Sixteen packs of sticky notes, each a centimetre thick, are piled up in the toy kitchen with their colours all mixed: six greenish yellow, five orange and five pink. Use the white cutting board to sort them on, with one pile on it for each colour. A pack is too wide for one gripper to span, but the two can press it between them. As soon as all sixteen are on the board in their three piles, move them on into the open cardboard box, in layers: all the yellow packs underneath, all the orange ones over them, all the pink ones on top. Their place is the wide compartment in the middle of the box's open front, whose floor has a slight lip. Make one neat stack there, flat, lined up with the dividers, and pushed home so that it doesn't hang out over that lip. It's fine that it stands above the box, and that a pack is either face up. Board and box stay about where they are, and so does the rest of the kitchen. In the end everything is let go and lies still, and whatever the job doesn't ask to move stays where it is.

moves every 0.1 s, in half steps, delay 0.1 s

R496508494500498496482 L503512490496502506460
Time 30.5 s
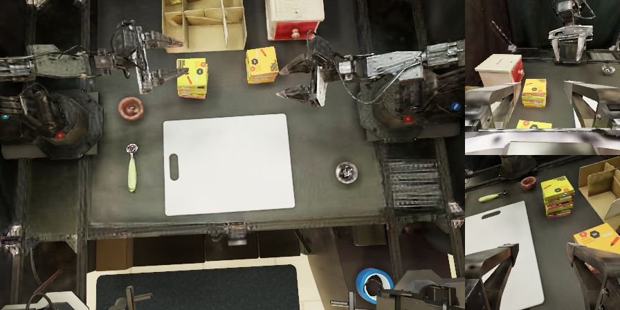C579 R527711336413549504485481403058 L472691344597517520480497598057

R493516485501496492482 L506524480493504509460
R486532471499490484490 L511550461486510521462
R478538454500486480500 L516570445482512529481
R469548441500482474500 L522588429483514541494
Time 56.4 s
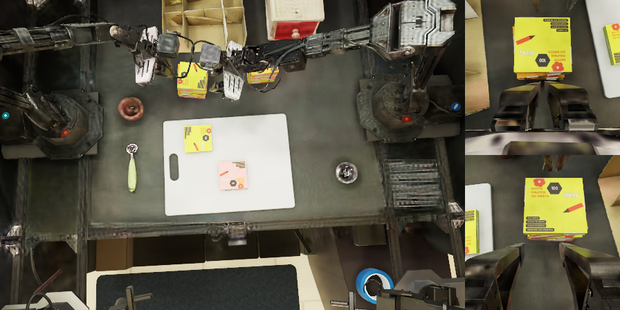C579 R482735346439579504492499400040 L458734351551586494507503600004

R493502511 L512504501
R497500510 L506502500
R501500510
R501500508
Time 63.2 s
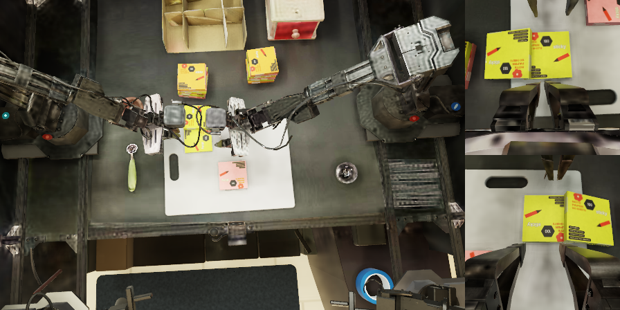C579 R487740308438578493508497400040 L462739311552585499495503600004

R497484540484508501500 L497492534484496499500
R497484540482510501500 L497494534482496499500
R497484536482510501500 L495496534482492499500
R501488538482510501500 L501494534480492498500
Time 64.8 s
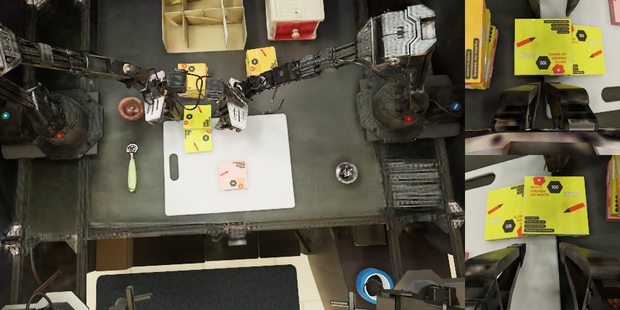C579 R486748321441577477502473404040 L461747324551583477497528596004

R491498511 L512496505
R489492511 L512492505
R489490509 L512492503
R489490511 L512492503
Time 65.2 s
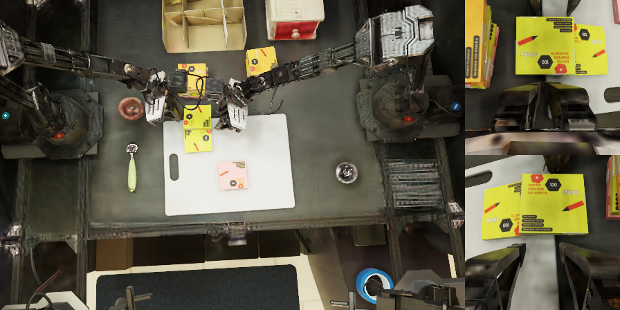C579 R486749321441577477502473404040 L461747324551583477497528596004

R489492509 L512492503
R491492509 L508492505
R496496506 L504496502
R498496504 L504496500
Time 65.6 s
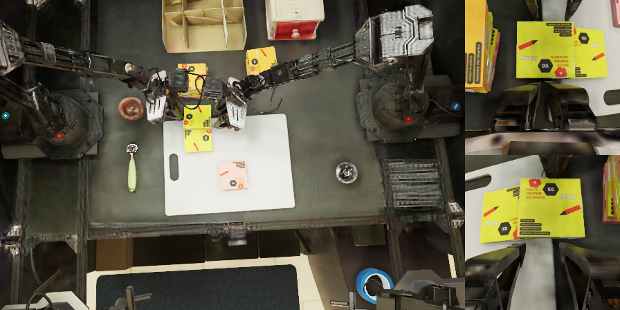C579 R485748322440577478501473404040 L462747325552582477497528596004

R498496500
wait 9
R498498504 L512498505
R495496508 L523498510
R494494506 L523498508500500500500
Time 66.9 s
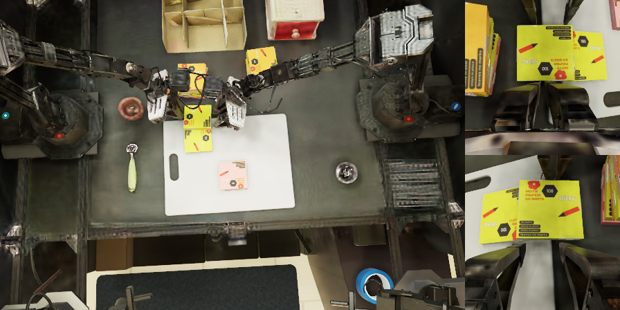C579 R485748322440577478502473404040 L464746325552582477498528596004

R492490505500502502500 L518498505500498498500
R483472507499502508500 L508496503
R477456508499502512500 L504490500
R477454506501504510500 L506486500
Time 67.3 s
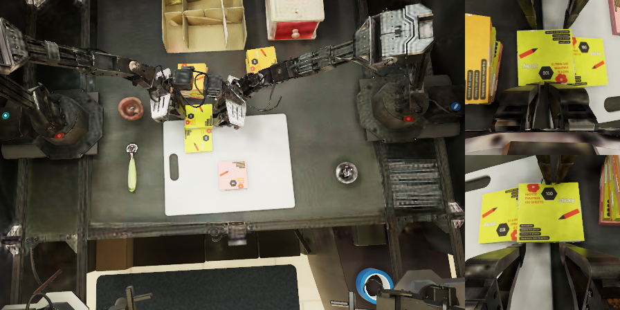C579 R485747323440577477502473404040 L465745326553582477498528596004

R477454506501504510500 L508484501502498496500
R490468497504500504500 L504482494504500496500
R495470490506500504500 L499480486506500498500
R495468482508500505500 L498478480508500499500
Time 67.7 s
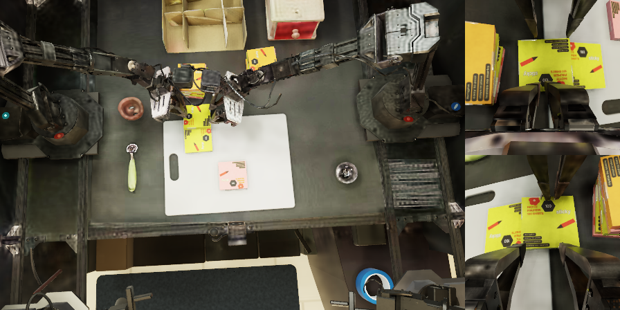C579 R482742325437575480501475403040 L466742326554582480496526596004

R494464469510498505500 L498478476512498499500
R495468461514494505500 L496482470514498501500
R493472459516494505500 L497486468514498499500
R493478457516492505500 L495494465516500499500
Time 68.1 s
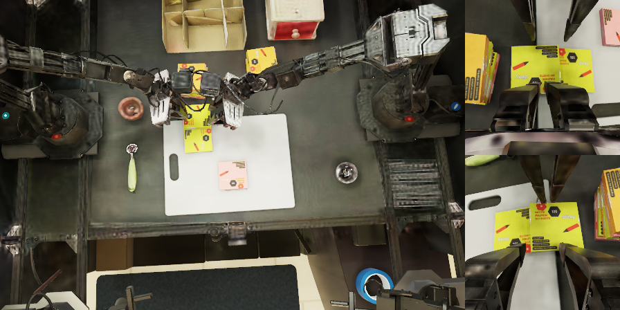C579 R482738321436575484500479402040 L467738322555582486494521598004

R493484457515492507500 L497498466516502499500
R495496457516492505500 L497502462516504499500
R498504456516492503500 L495504463516504499500
R499508460516492501500 L497504464516504499500
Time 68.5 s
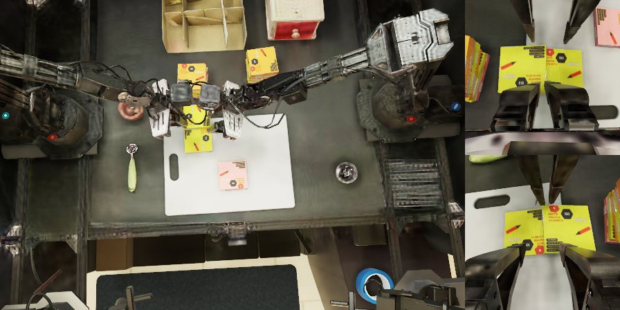C579 R482737316436576489501486401040 L467737316555583493490514598004

R499508462516492501500 L499506468516506499500
R499510466514492501500 L502506472516508499500
R499512468514492501500 L504504474514508499500
R500512474510492501500 L502508480512506501500
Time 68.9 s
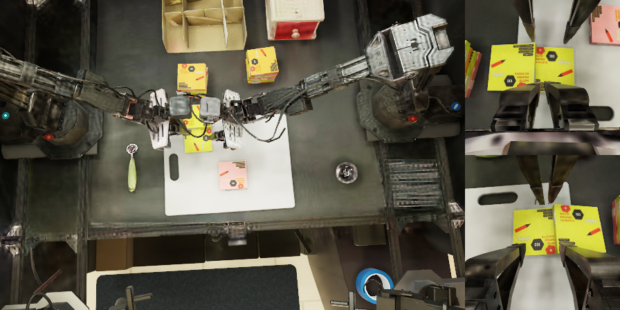C579 R482738311435576494502494400040 L467738311555583501489507599004

R500512478508494501500 L501508484508506501500
R499510484504496500500 L501508490506506500500
R499510484 L501506492
R499508486 L500504494
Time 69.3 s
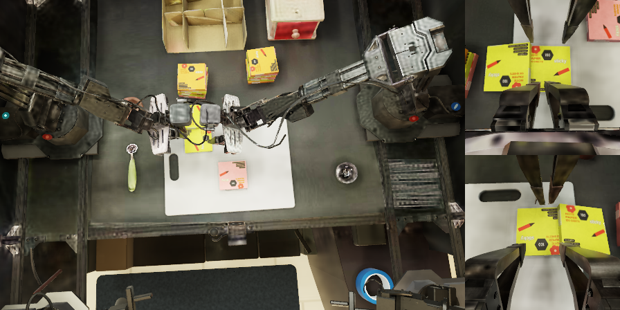C579 R482739310435576495504498400040 L467738310555583503490503599004

R501508488 L500506494
R501506486 L498506494
R501508486 L498504496
R501506486 L498504496
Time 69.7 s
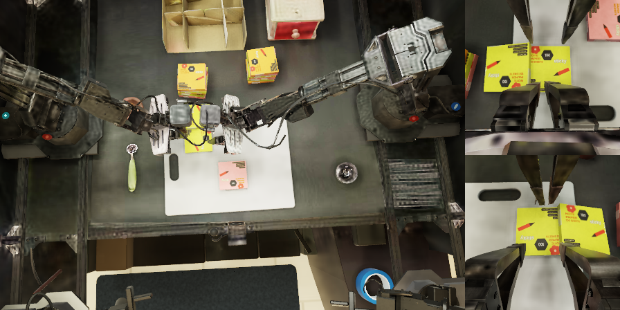C579 R482739309435576496505498400040 L467739310555583503491503600004

R501506490 L500504494
R500502494 L500504496
hold
hold
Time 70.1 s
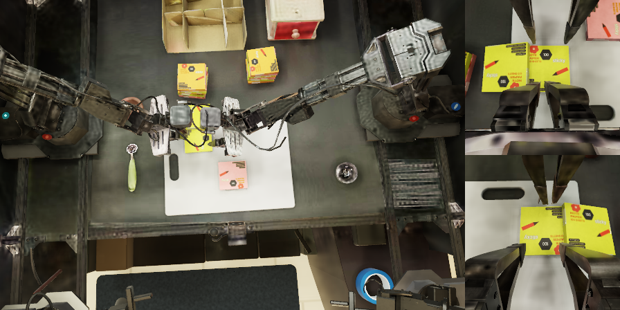C579 R482740308435576495505498400040 L467739309555583502491503600004

hold
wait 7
R522492498 L476500502
R544484500 L452500504502500502500
R540480505498500500500 L457496509498498502500
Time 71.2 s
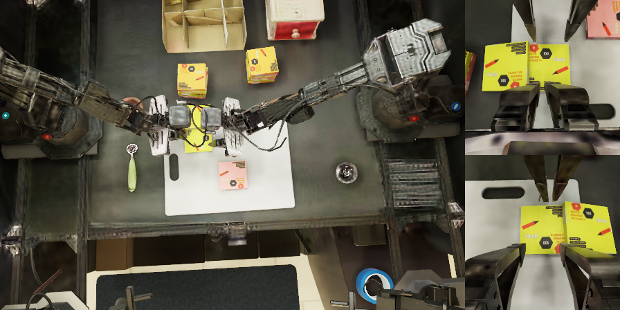C579 R484739308435576495505497400040 L465739309555583503492502600004

R525486512498498500500 L471498510496500504500
R512494523494500498500 L484500519492498503500
R509496533490502497500 L488502527490494503500
R507498543486506495500 L487504533486494503500
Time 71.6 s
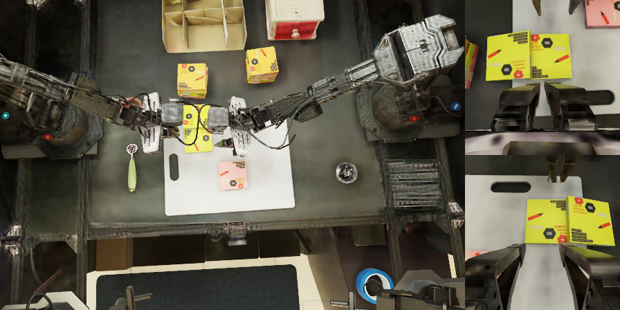C579 R487738308436576491510496401040 L462738311554584499494505600004

R508498547482508495500 L485504535484494503500
R506496547480510494500 L485504537480490502500
R505494543480510494500 L487504535480490504500
R502504544481508492500 L491504533480490504500
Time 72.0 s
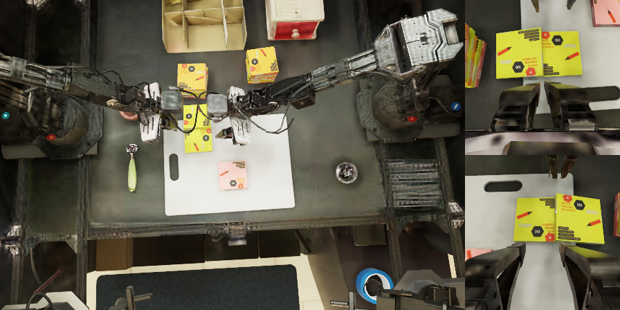C579 R487738314438577485509488401040 L460738317553585492496512599004

R502514544481506492500 L493506536478492502500
R502522544481506492500 L495514534480494502500
R503528542483506493500 L495520534480494502500
R503534534484506495500 L492528523482494503500
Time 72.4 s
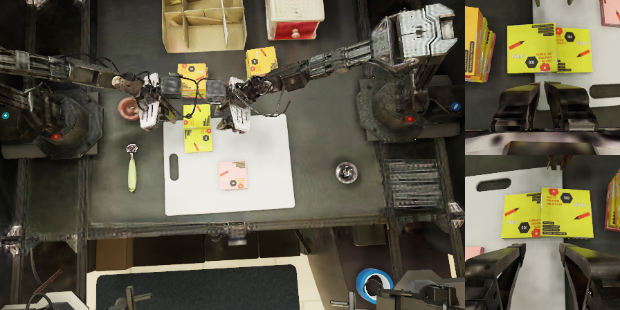C579 R487740320441578478507479403040 L459741322551584484495522597004

R508542529488504495500 L487538513486496503500
R502536520492504497500 L491534507490496503500
R499528514494504498500 L492530501494496504500
R493522509 L502522502496496502500
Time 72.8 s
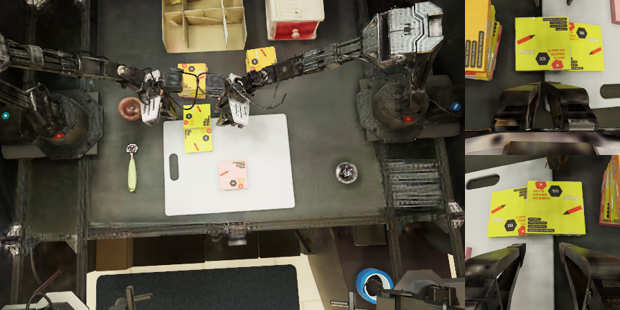C579 R487745322441577475506474404040 L459746324551584480494527596004

R489514509 L516510503498496498500
R485508509 L518506505
R485506511 L522502506
R489504509 L514500501
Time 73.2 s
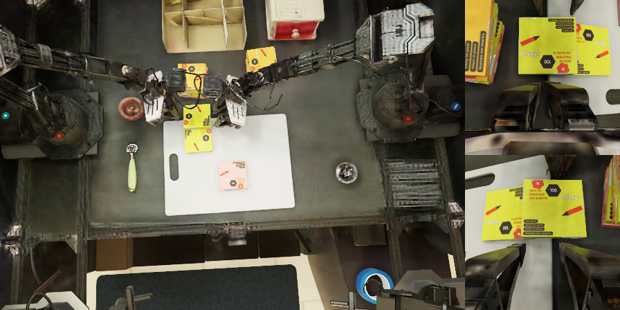C579 R485747323441577475506474404040 L461748325552583481492527596004

R497502508 L506498498
R501502508 L504496496
R501500508 L502498498
R501502510
R502502506 L504498498
R499498508 L504498496
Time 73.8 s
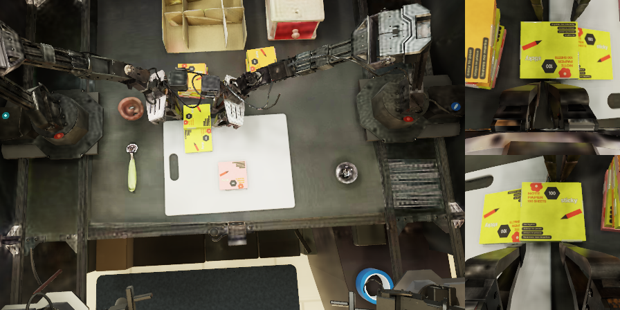C579 R484747323441577475506473404040 L462747326552583481492527596004

R502502504
hold
hold
hold
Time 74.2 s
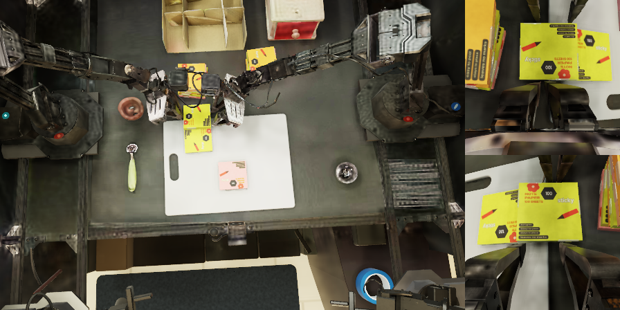C579 R484747324441577475505473404040 L462747326552583481492527596004

hold
R500502502 L502502500
R502508500 L510500501
R500504500 L512498501
R500502500502500502500 L514498501
R496496502 L516494503500498498500
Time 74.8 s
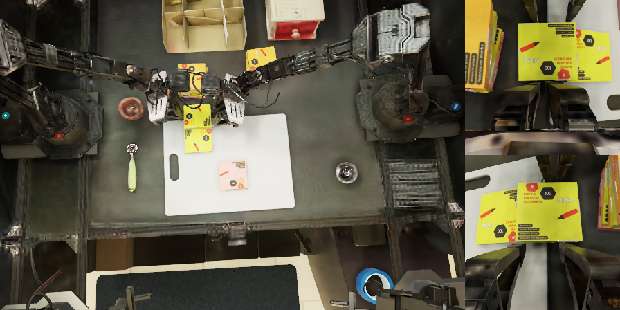C579 R484748324441577475506473404040 L463748325551583480493527596004

R490492501 L520488506500498494500
R492492501 L522486506500496494500
R492492499 L519486508500496494500
R490488497 L516488505
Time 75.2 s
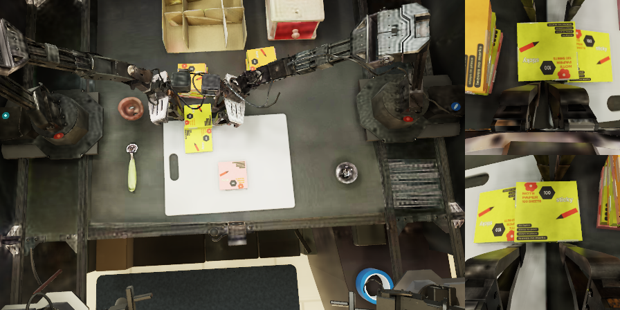C579 R485748324442577475506474404040 L463748325552583480494527596004

R490490497 L516488505
R488488499 L515488507
R490490499 L516488505
R488490497 L516488505
R490490497 L516488505
R488490499 L516490505
R482474501499502508500 L512486505
R476456500499502512500 L508480505
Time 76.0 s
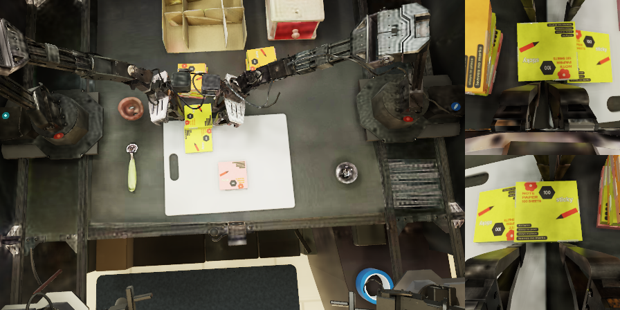C579 R485748324442578475506474404040 L463748325552583480494527596004

R478452498499502512500 L514474505502498494500
R478452500501502512500 L519466508503496492500
R480446498503502510500 L523460508503496492500
R480440494503502510500 L524456504505496492500
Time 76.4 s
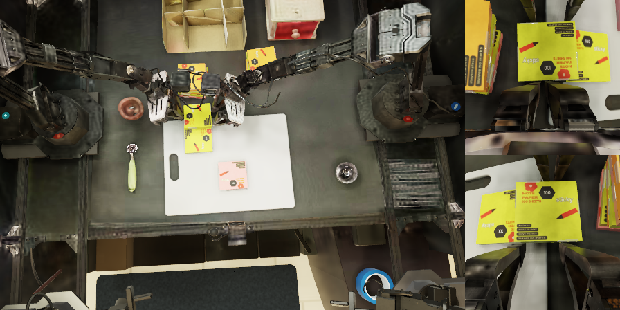C579 R484747324441577476505474404040 L463746325551583480493527596004

R479434490507502513500 L522452496509498491500
R477434482509502513500 L521452486511498491500
R478438474513502513500 L518458479513498491500
R478442472515502513500 L514464475515498493500
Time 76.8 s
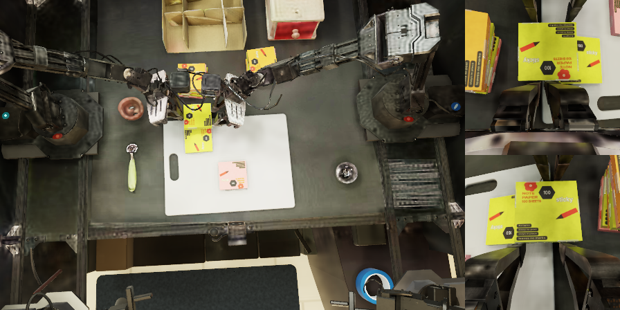C579 R485743321441578479504477403040 L464742323552584484492523597004

R478450470517500515500 L514472473517498493500
R476454470517500517500 L514478471519500491500
R474456468517500517500 L516480471519502489500
R472456468517500517500 L516482471517502489500
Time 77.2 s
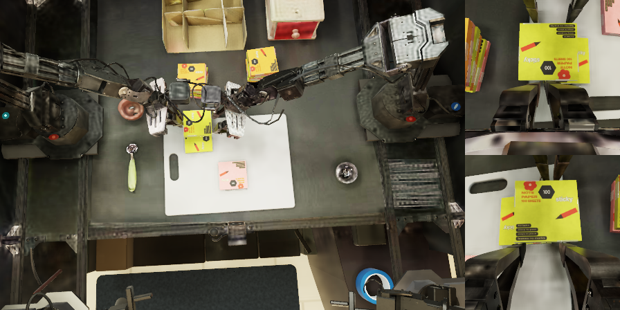C579 R485742315441579486503485401040 L464741317551586492491515598004

R476464468517498515500 L520482472517502489500
R478474470517494513500 L527480468515504489500
R476476474515494511500 L524482472515506489500
R478480474513496511500 L526484472513508489500
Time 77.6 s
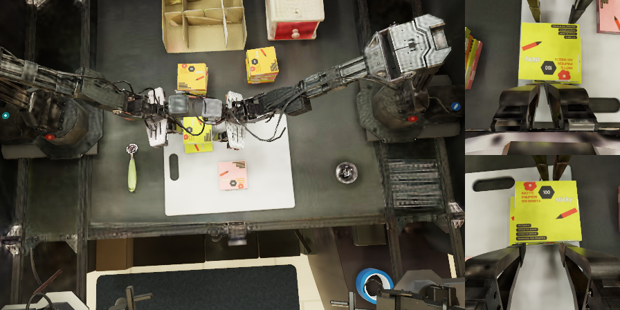C579 R485742311440580493502492400040 L464741313551586499489508599004

R478482480509496511500 L524486478511506491500
R477480482507496511500 L522488482507506493500
R479478488503496508500 L523486488505504492500
R479478490503496508500 L523486490503502492500
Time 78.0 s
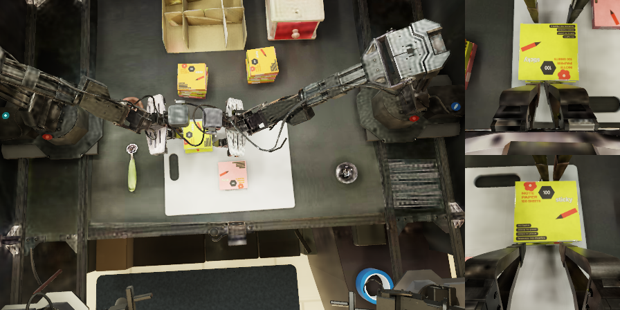C579 R485743309439580497503498400040 L464741310552586503491502600004

R479476490499498510500 L525484492501502492500
R479478492499498510500 L525482494499502492500
R478476494499498510500 L523482494497500492500
R476476494497498510500 L524480496497500492500
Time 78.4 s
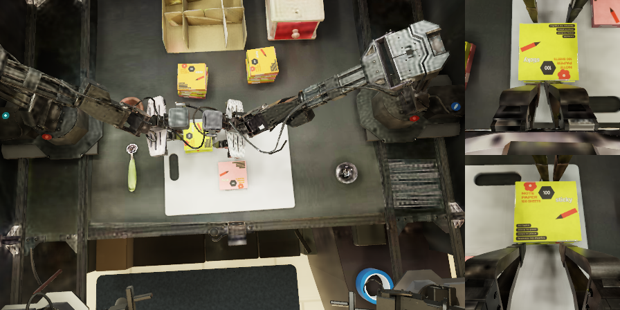C579 R485743308439580498504500400040 L464742310551586504492500600004

R476474494497498510500 L522482496497500492500
R478474494497498510500 L524482496497500492500
R476474494497498510500 L524480496499500490500
R478474496497498510500 L524480496499500490500
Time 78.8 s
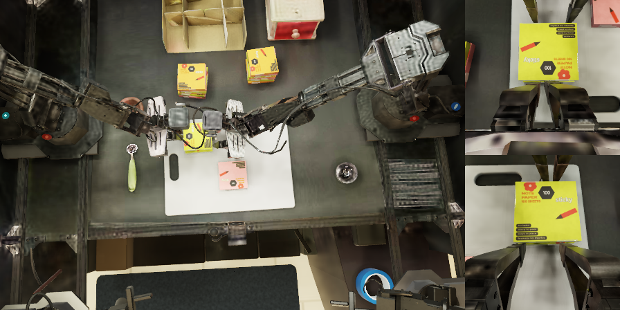C579 R485743308439580498503500400040 L464742309551586504492500600004

R476474496497498510500 L524480496499502492500
R476474496499498510500 L524480496497502492500
R478474496497498510500 L522482496497500492500
R476474498497500510500 L524480498497500490500
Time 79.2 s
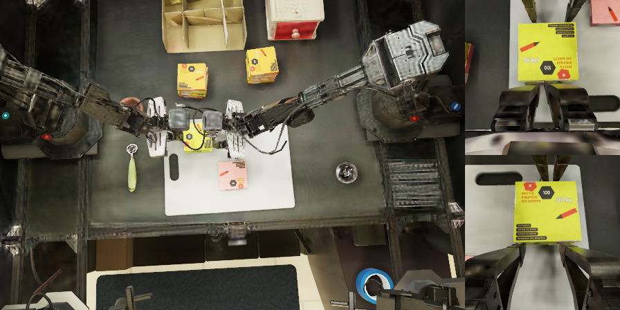C579 R485743308439579498504500400040 L464742309551586504493500600004

R476474496497500510500 L524480498497500490500
R480484494497498508500 L516494497497498492500
R482492497497498508500 L510504497496498494500
R482496495497496508500 L510508495496498494500
